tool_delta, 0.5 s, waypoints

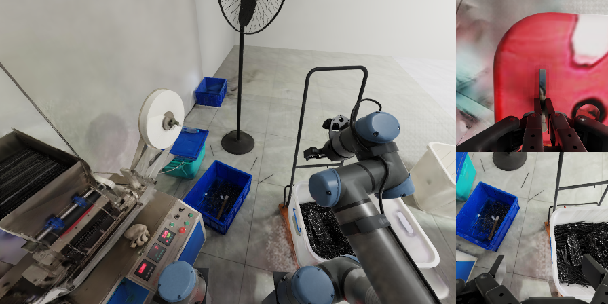R 346 534 479, 2 88 48, 100 1 -6, 87. L 321 1299 -225, 0 100 0, 95 0 32, 7. Camera 1648, 0 72 70, 100 1 0

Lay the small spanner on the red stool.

R500500500500500500501 L500500502500500500521
